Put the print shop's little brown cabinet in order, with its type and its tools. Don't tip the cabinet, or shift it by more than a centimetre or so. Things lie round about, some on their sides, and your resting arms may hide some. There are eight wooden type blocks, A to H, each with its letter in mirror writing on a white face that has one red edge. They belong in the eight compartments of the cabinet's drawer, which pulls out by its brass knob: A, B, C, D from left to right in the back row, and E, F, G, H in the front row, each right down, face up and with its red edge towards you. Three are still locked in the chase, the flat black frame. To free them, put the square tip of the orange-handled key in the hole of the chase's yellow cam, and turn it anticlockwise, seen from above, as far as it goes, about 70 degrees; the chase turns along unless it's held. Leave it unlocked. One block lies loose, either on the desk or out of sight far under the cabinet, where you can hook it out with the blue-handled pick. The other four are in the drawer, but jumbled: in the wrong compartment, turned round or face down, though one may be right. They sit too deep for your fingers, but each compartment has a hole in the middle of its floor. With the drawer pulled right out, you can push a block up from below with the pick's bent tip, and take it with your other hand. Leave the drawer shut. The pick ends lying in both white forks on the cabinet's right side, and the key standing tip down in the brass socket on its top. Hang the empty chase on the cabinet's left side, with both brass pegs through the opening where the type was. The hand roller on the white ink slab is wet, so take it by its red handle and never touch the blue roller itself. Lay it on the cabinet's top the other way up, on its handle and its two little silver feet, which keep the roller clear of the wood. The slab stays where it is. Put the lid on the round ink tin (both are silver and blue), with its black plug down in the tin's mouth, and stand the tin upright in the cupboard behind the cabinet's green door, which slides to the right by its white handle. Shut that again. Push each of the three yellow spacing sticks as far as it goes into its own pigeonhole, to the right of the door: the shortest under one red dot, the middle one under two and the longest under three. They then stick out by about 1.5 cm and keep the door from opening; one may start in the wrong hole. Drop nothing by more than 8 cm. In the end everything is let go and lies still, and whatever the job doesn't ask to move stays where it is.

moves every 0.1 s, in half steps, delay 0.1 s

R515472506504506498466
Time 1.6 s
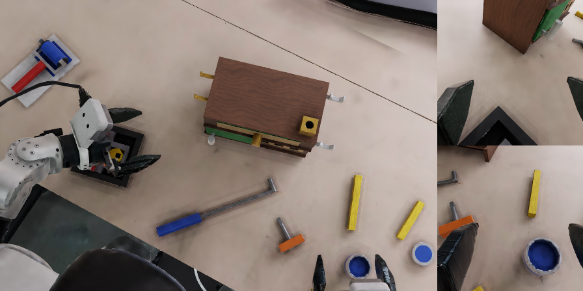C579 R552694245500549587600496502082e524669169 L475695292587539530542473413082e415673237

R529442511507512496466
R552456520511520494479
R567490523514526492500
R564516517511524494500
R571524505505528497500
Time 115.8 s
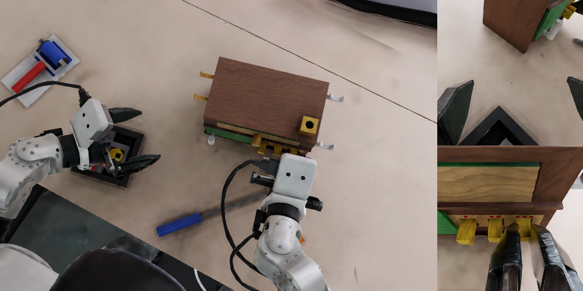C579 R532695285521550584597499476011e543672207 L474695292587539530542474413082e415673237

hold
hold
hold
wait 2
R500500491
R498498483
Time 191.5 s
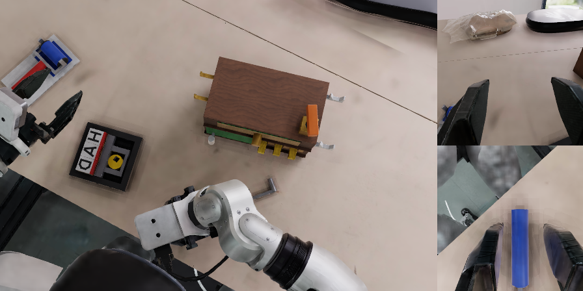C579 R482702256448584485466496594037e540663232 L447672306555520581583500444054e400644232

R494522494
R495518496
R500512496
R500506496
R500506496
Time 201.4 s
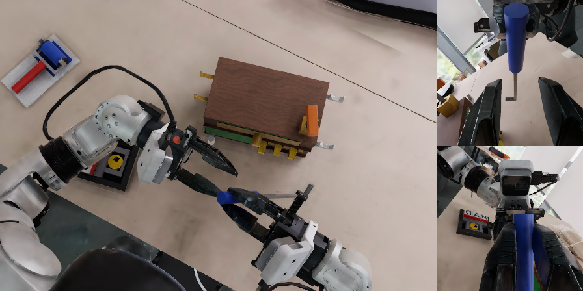C579 R505662265415498553547451573016e541673195 L506671269585500448455550426032e432674265

L504496498
hold
hold
hold
hold
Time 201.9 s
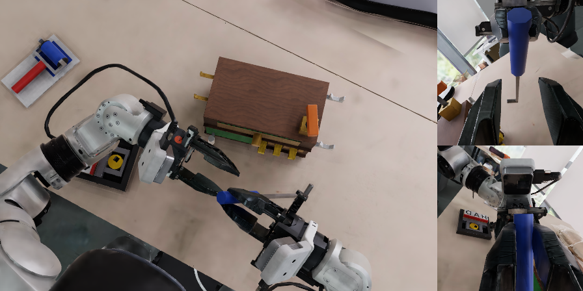C579 R505662265415498553547451573016e541673195 L506671269585500447455551427032e432674265

L512500493498502501500
L523498488
L527500483499504503500
L517502486
L514504488
L514504488
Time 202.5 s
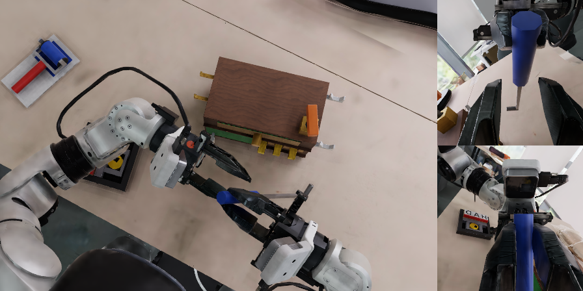C579 R505662265415498553547451573016e541673195 L510670267584499446453550427032e435675266

L516502487
L515500490
L515500490
L515500490
L510502490
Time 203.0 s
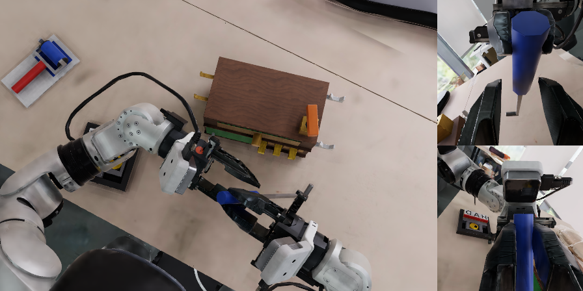C579 R505662265415498553547451573016e541673195 L514670265584500446453550427032e436675266

L506502494
L503500496
hold
hold
hold
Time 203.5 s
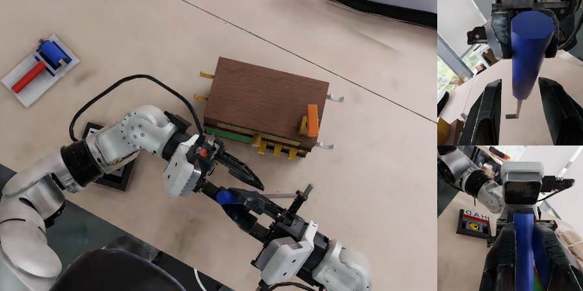C579 R505662265415498553547451573016e541673195 L515671264584500446453550427032e437675266

L499500498502500499469
L499500498502500499469
L500500500502500499482
L500500500500500500485
L500500500500500500485
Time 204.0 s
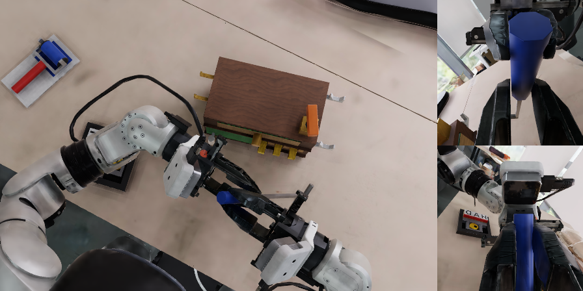C579 R505662265416498553547451573016e541673195 L515671264584500446453550427016e437675266

L500500500500500500485
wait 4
R500500500500500500515
R498500501500498500515
R498500501500498500513
hold
hold
hold
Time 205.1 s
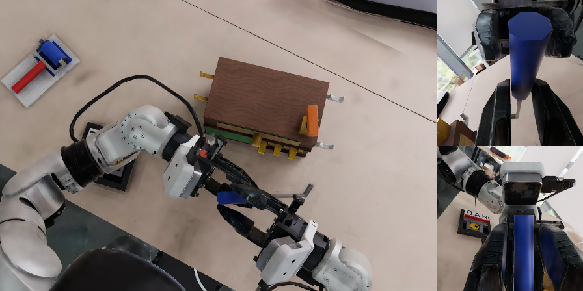C579 R505662265415499553546451573030e542672195 L515671264584501446453550428016e437675266

hold
R511500494
R518500488
R528500485
R530500484
R536500483500504500500
R542500481
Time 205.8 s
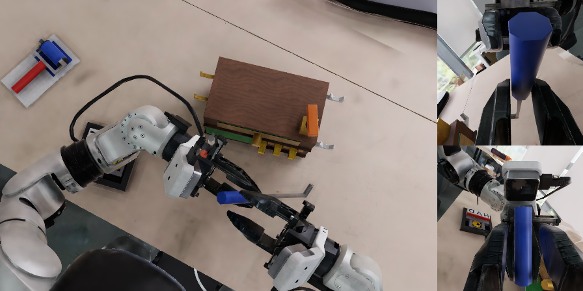C579 R509662262415498552546451574030e542672193 L515671264584501446453550428016e437675266

R554504495496518505500
R565508510491532509500
R566512521488540511500
R565514526486542512500
R561514528486542512500
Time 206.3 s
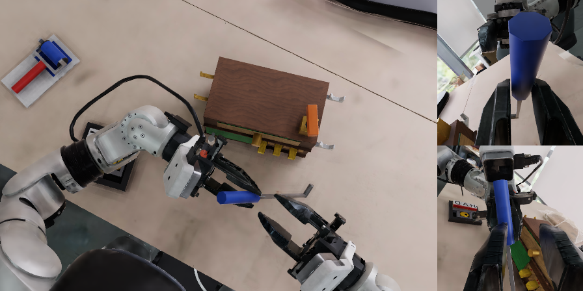C579 R520663263425496566561457567030e541670188 L515671264584500446453550427016e437675266

R561516528486542512500
R558516527488542511500
R558518527487542509500
R559518525485542510500
R557516521485542510500
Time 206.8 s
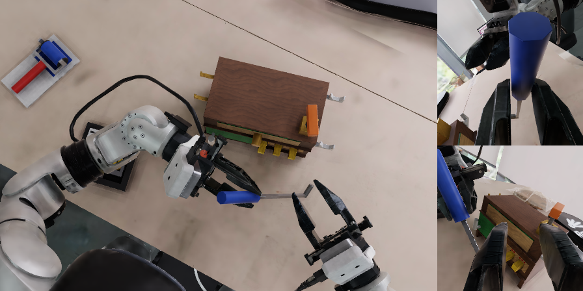C579 R532667269449497586583471548030e540671186 L515671264584500446453550427016e437675266

R559518516486542512500
R561518512488542511500
R565518503488542511500
R566518496488542511500
R567516477488542511500
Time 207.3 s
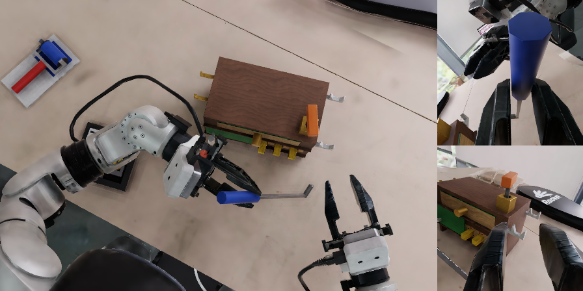C579 R545671271478503598596483522030e538671183 L515671264584500446453550427016e437675266

R569514464488540511500
R564508447489540513500
R561502437491540512500
R540496453494528506500
R532490450496524505500
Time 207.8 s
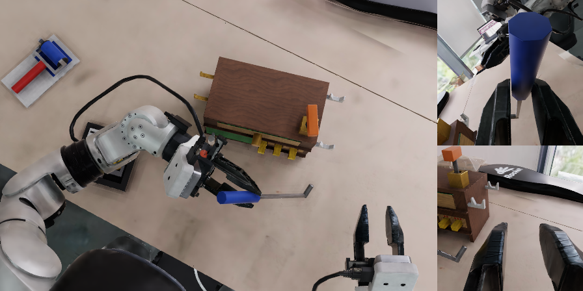C579 R558675261507512599600494494030e533668175 L515671264584500446453550427016e437675266

R528490443494524506500
R529490436494526506500
R518488463496516502500
R516490471497512499500
R515494469496512500500
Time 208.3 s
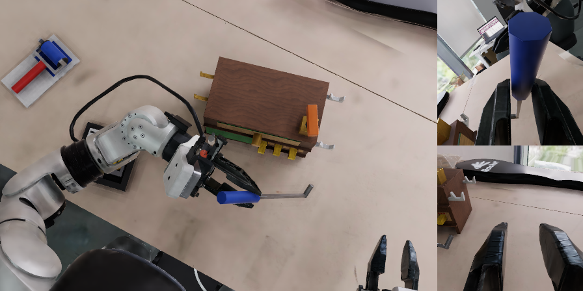C579 R563673251521515596598498479030e528665168 L515671264584500446453550427016e437675266

R515496465495514503500
R512496468496512502500
R511496474496510500500
R510498476496508500500
R509498479496508500500
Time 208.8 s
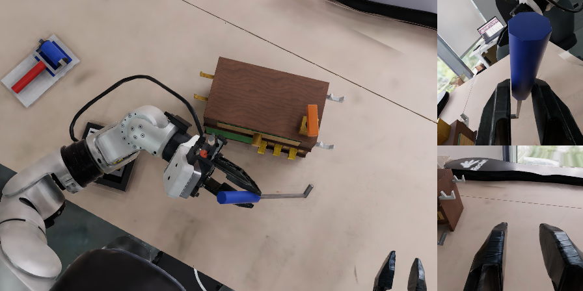C579 R566673246528518594596500471030e526663165 L515671264584500446453550427016e437675266

R509498479496508500500
R507498480496508500500
R507500483496506500500
R505500488
R502502492
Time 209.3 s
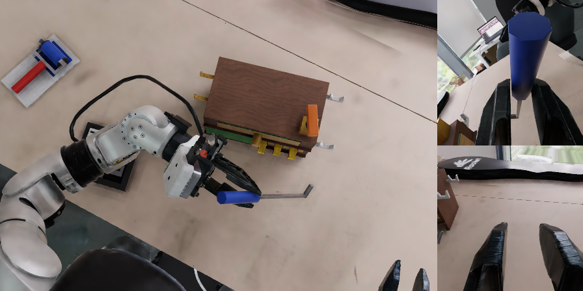C579 R567672243532519593594501467030e524661163 L515671264584500446453550427016e437675266

R501502493
R501502493
R503502494
R503502496
hold
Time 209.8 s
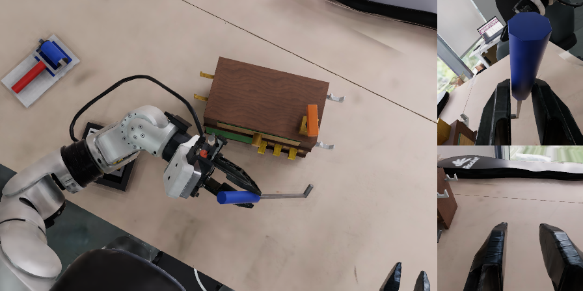C579 R567672242533520592594501467030e524661163 L515671264584500446453550427016e437676265

L514492492506494494490
L528482485514488488490
L538478477522482486490
L538480477522482486490
L538480477522482486490
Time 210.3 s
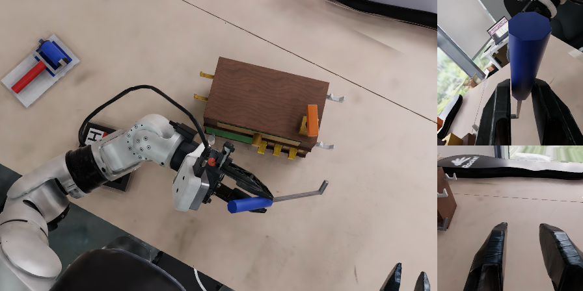C579 R567672242533520592594501466030e524661163 L520667261588498453464560429016e439677264

L539480479522482486490
L539482479522480486490
L540482478522480486490
L540482478522480486490
L539482479522482486490
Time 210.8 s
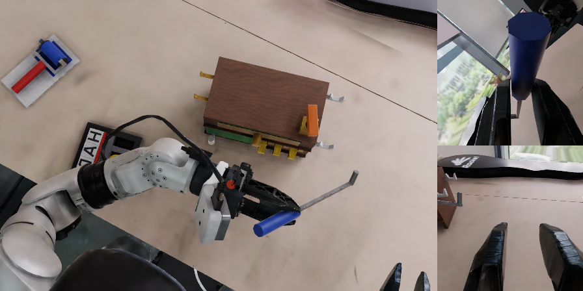C579 R567672242533520592594500466030e524661163 L529662257594493465481573435016e444679261

L539480479522482486490
L540478478524482485490
L541480482525484484490
L541484487526486486490
L538500502526484490490
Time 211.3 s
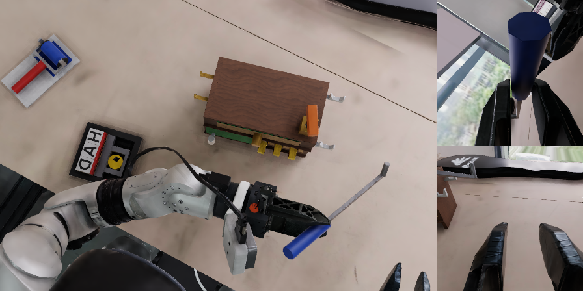C579 R567672242533520592594500466030e524661163 L537657254596486475498584446016e450681259

L534512516526480493490
L529522528523476496490
L524522528521476497490
L522522531521474500490
L520522532521474500490
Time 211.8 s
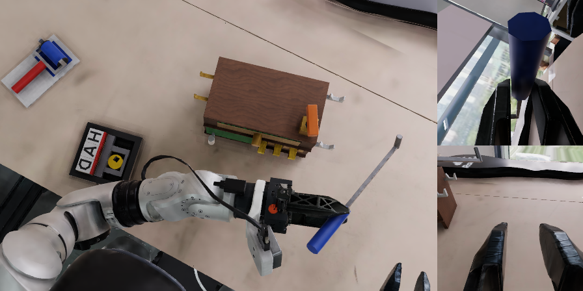C579 R567672242533520592594500466030e524661163 L543660259598486488507591458016e454681259

L518522533522474502490
L518522533520474503490
L516522533520474503490
L513522532520474503490
L507522533523474505490
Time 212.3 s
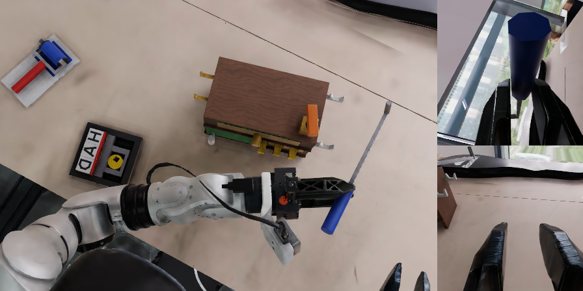C579 R567672242533520592594500466030e524661163 L546665267599489506512595472016e456681258

L504522532522476506490
L496524530524478510490
L489524526523480513490
L479526525524482514490
L476526522522486515490
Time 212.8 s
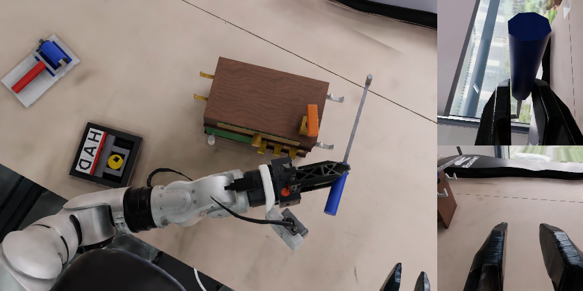C579 R567672242533520592594500466030e524661163 L545671276597495523507599489016e455681258

L483516514517490511490
L490514508513494507490
L497514506509496504490
L498518505506498503490
L499518507506498503490
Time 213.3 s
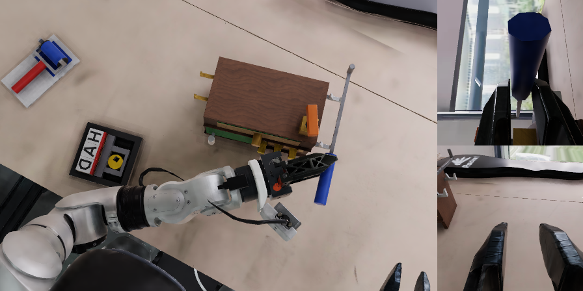C579 R567672242533520592594500466030e524661163 L543674278596499527502600496016e453681258

L500516504506500503490
L500516504508500502490
L500514504508500502490
L501508502507500501490
hold
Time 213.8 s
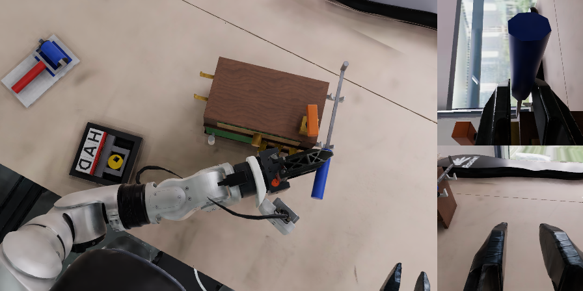C579 R567672242533520592594500466030e524661163 L542679281596501529500600498016e453681258

L503496496
L502496495
L502496495
L503496496
L501496497
